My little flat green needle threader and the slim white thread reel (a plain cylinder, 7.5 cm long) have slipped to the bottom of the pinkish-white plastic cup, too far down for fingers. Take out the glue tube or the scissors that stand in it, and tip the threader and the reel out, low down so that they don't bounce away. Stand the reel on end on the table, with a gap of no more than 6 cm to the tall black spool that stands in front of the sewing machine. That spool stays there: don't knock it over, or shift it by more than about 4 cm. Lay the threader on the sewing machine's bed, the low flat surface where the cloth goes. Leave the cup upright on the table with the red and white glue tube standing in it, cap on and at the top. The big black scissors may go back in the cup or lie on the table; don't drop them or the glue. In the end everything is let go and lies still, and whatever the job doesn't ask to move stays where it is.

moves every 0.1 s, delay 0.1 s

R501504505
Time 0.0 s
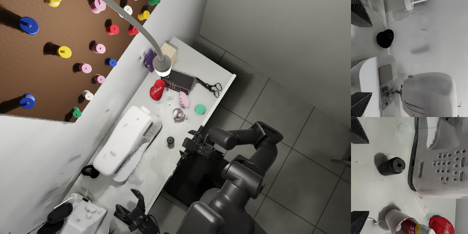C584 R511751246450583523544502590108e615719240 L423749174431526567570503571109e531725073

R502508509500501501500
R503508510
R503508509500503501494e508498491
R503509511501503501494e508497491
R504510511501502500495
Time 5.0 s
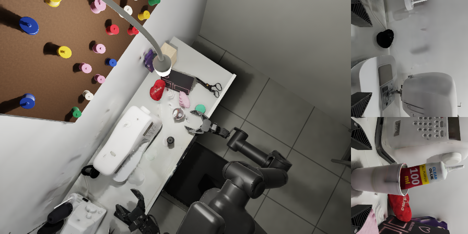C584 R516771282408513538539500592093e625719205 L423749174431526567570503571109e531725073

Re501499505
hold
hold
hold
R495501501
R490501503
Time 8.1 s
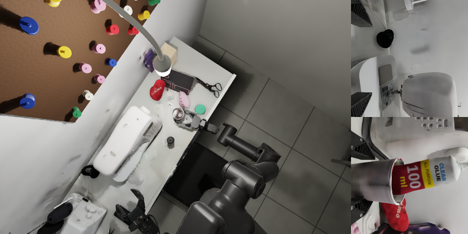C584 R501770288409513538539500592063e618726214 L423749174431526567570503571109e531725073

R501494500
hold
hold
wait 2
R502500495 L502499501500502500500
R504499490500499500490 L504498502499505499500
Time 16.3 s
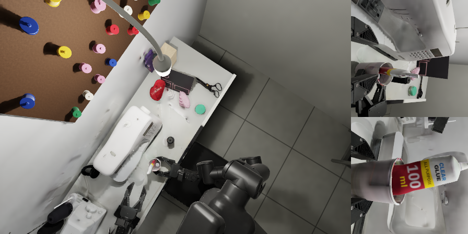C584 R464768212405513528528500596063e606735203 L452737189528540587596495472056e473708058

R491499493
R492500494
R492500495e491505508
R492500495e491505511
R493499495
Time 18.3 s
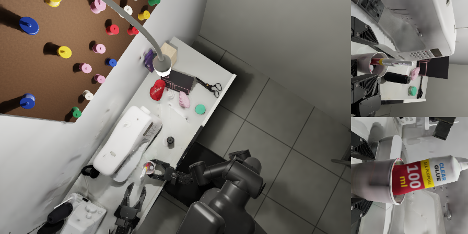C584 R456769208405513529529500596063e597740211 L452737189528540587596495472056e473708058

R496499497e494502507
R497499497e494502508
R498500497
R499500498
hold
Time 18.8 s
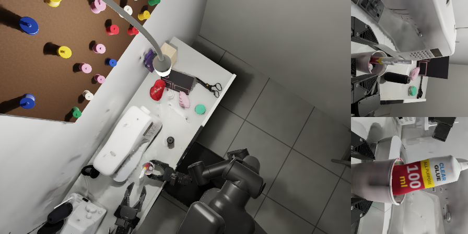C584 R455768207405512529529500596063e595740213 L452737189528540587596495472056e473708058

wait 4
L502502505
L503504510
L506507518500500501500
L508509524500499502500
L511509526500500502495
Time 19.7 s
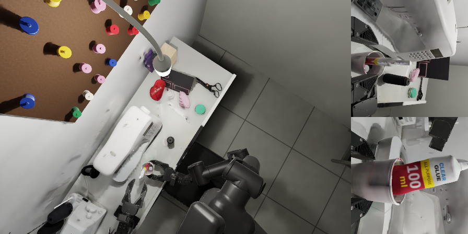C584 R455768207405512528529500596063e595741213 L453740196525541588596497474056e470711061

L512508527501501502495
L509506522501501502495
L506504517
L502502509500500500460
L501500503500500500460
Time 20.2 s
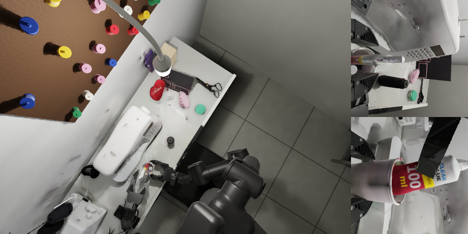C584 R455768207405512528529500596063e595741213 L457743205525541588596499473047e467716068

L500501500500500500460
L500501500500500500476
L500501500500500500486
L500501500500500500487
L500500500500500500488
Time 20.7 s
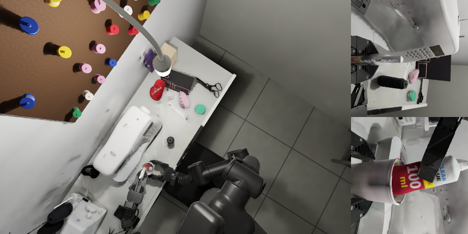C584 R455768207405512528529500596063e595741213 L457743205525541588596499473013e467717068

L500500500500500500488
L500493500
L500486500
L500468500
L499454500
L498445501
L498444502
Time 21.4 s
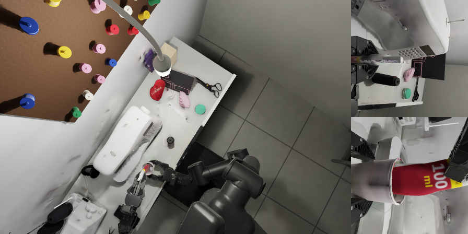C584 R455768207405512528529500596063e595741213 L458729205526541587596497473013e461715071

L498444502498500504490
L498445502496500504490
L496456502497500505490
L495469502498500505490
L498485501
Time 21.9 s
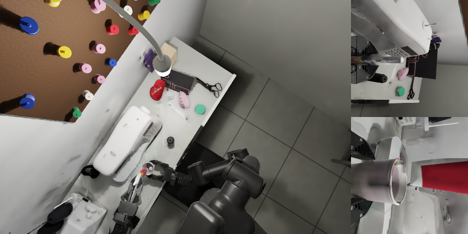C584 R455768207405512528529500596063e595741213 L457709205525547585596498473013e449711081

L499492502
L500498501
hold
hold
hold
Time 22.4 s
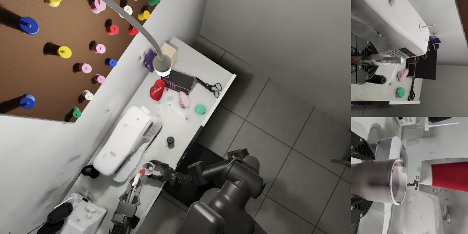C584 R455768207405512528529500596063e595741213 L457707205524548584596500473013e446709084

R500500500509499498490
R500500500517498495490
R500500499526496493490
R500499499532496491490
R500500499538495489490
R499498498541494489490e486501522
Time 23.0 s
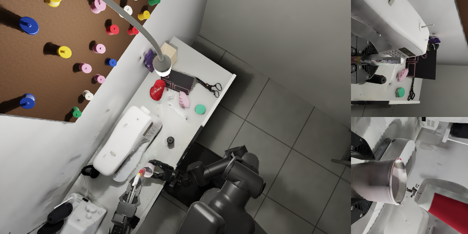C584 R455769207405513529521457588063e593741218 L457706205524548584596500473013e446709084

R499498498543494488490e481502524
R499497497544493488490
R499497496543493489490
R499499497542494489490
R499501496536495490490
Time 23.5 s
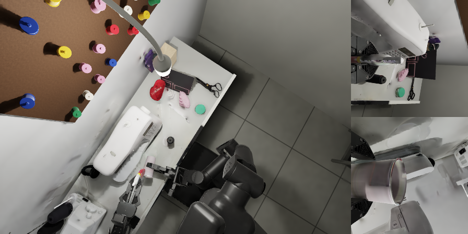C584 R455768208405512529495403524063e583741229 L457706205524548584596500473013e446709084

R499500496531495491490
R499500496520496495490
R498500496510497498490
R499503497509498497490
R499504498511499496490
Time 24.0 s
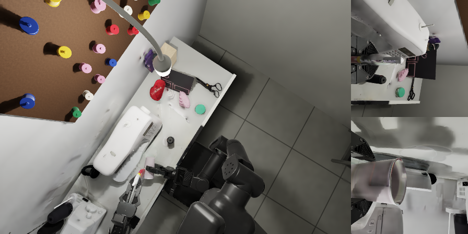C584 R455769207405513528484402490063e573741234 L457706205524548584596500473013e446709084

R499505497512498496490e497501497
R498504496512498496490e500501496
R500507499512499495490
R499506498512499495490
R499504498510498497490
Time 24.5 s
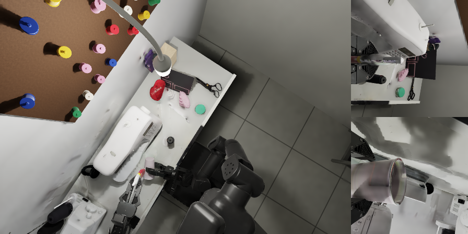C584 R455772206405516529475408469063e572741234 L457706205524548584596500473014e446709084

R499502499507498498490
R500501503504499499490
R500501506e506500500
R502500508503500499490e508499503
R504499511503501499490
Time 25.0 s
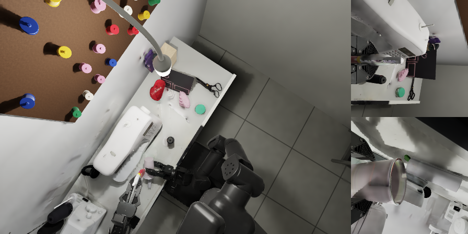C584 R454772207405516528474411462063e571741236 L457706205524548584596500473014e446709084

R504498511504500499490
R503498509504500499490
R501499506
R501499505502499500490
R502498507
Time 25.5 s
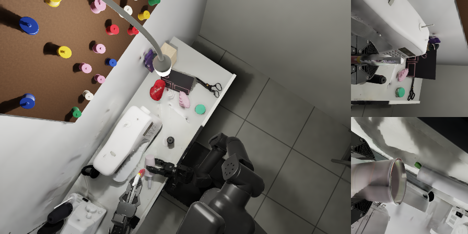C584 R456772210405516528473414457063e573739239 L457706205524548584596500473014e446709084

R503498508502500499490
R502499505502500499490
R501499504503500500490
R502499505
R502500505502499499490
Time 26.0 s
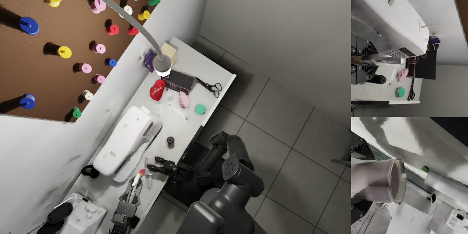C584 R457771213405515529472416454063e574738241 L457706205524548584596500473014e446709084

R502499505
R501499504
R501500503501500500490
hold
R501500502502500500490
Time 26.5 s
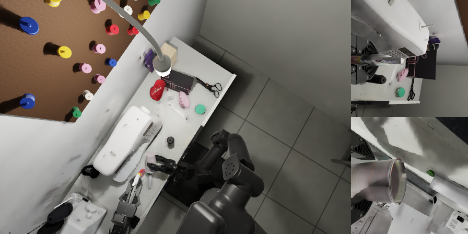C584 R457771214405516528472417453063e575737243 L457706205524548584596500473014e446709084

R501500502
R502500503
R501500503501500499490
R501499503
R501498503501500500490
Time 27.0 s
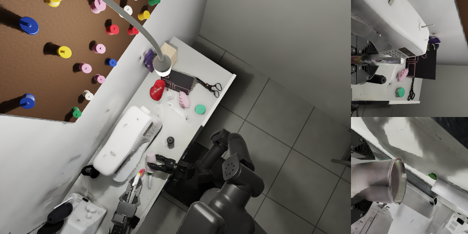C584 R457771215405516528471418451063e575737244 L457706205524548584596500473014e446709084

R501499503
R501500503502500500490
R501499503
R501500503
R501500502
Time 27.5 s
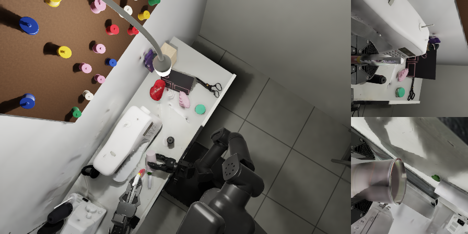C584 R458770217405516529471419449063e576736245 L457706205524548584596500473014e446709084

hold
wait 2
R500499500488502504490
R500499500476504507490
R501500497464506510490
R501499497457507512490
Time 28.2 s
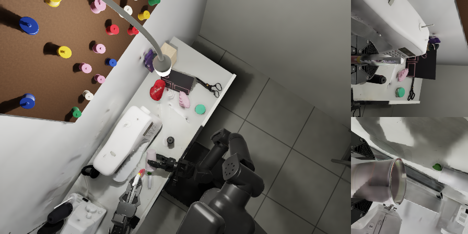C584 R458771218405516528476408470063e577737243 L457706205524548584596500473014e446709084

R501498498452508513490e529503481
R501496500467506509490e525502485
R503496506465508510490
R502500503454509512490
R502499506450511514490
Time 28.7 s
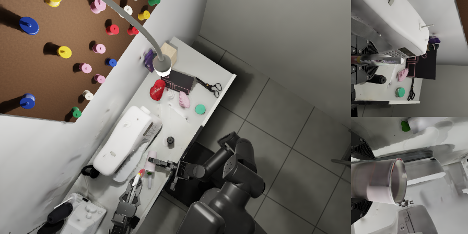C584 R458771216405516527496409541063e587738236 L457706205524548584596500473014e446709084

R501499506457509512490
R502501506464508509490
R503501506477506506490
R504501506488504504490e504499498
R506501507488505505490e504499499
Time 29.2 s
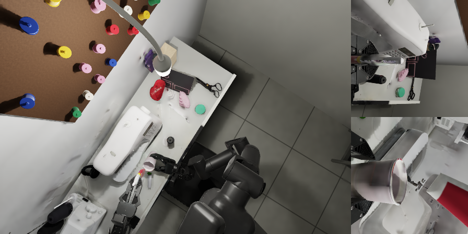C584 R459770218406515529519453586063e596737229 L457706205524548584596500473014e446709084

R507500509486506506490
R505502506491504503490
R505501505491504503490
R505499506488505505490
R505501506490504504490
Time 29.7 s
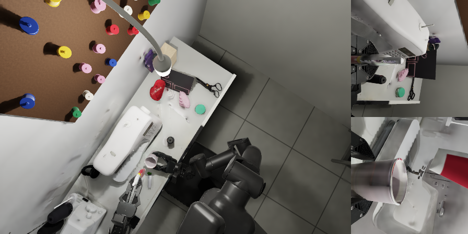C584 R461769221407513534529470591063e598737227 L457706205524548584596500473014e446709084

R505502505491504503490
R505501505490504504490
R504501505490504504490
R503502504493503502490
R503503503496502501490
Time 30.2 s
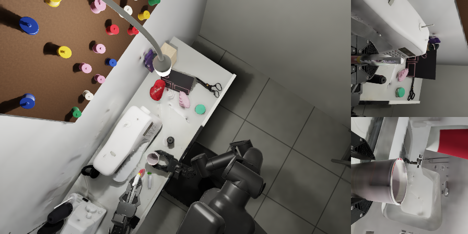C584 R463769223408512537536488593063e599737225 L457706205524548584596500473014e446709084

R503504503497502501490
R503505503497502501490
R502505502497501501490
R502505502497501501490
R502504502497501501490
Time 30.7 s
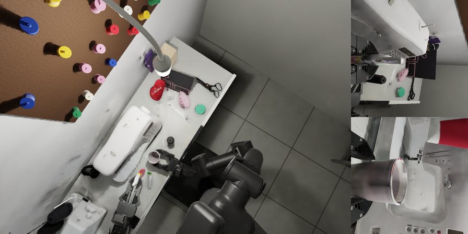C584 R464770225409512539538494592063e600737224 L457706205524548584596500473014e446709084

R502504501
R501503501498501500490
R501503501
R501503501498501500490
R501503501
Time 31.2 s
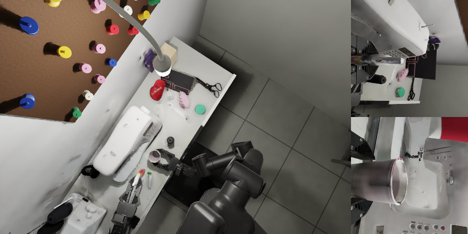C584 R465771225409512540539496592063e600737223 L457706205524548584596500473014e446709084

R501503500498500501490
R501503501
R502505501
R501504501
R501504501499501500490
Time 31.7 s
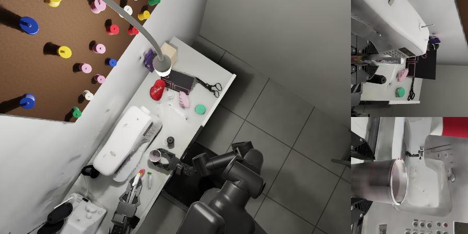C584 R465772226409512540540498592063e600737223 L457706205524548584596500473014e446709084

R501503501
R501503500
R501502500
hold
hold
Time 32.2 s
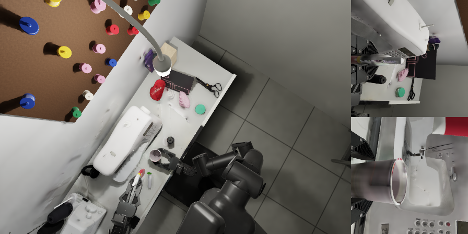C584 R466773226409512540540499592063e600737223 L457706205524548584596500473014e446710085

hold
L506503508501498500490
L512507517501496500490
L520510524501495499490
L521510527502494499490e496508519
L523510527502495499490e497505515
L521515525501496499490
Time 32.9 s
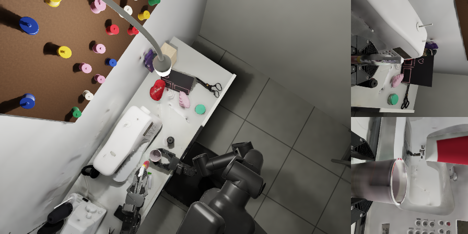C584 R466773226409512540540499591063e600737222 L463710215515546588599500483014e446716093

L523516526501498499490
L515510516
L510513508
L503520506e507504493
L507529503e511506485
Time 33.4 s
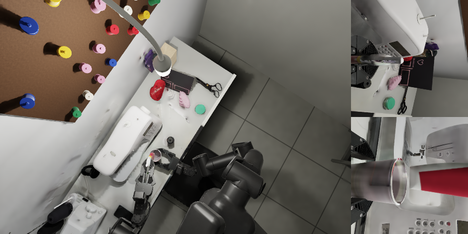C584 R466773226409512540540499591063e600737222 L469718225511544589599500487014e448721099

L505533499499500500490
L506537498499500501490
L508539498500501502490
L508528497
L509529496499501501490
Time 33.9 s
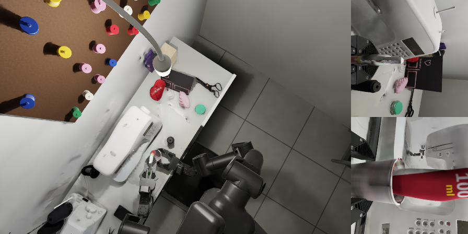C584 R466773226409512540540499591063e600737222 L471733224510544589599503487014e454723090

L505532499500500503490
L507529497
L506522497499501501490
L503519499500500503490
L505520498
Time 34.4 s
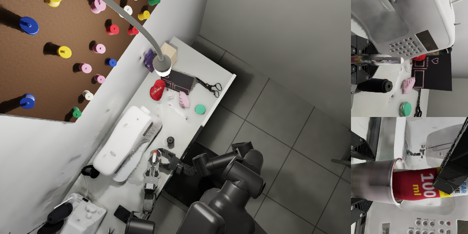C584 R466773226409512540541499591063e600737222 L472744224508544590599509487014e457723086

L505514498499500501490
L502507499500500501537
L502503499500500500537
L501502499500500500531
L501503499499500500514
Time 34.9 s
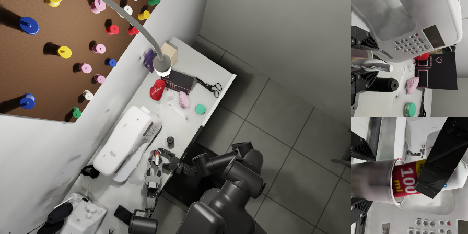C584 R466773226409512540541499591063e600737222 L473747224507544590599510487041e458724085

L500502499
hold
hold
hold
L500499494
L499498488
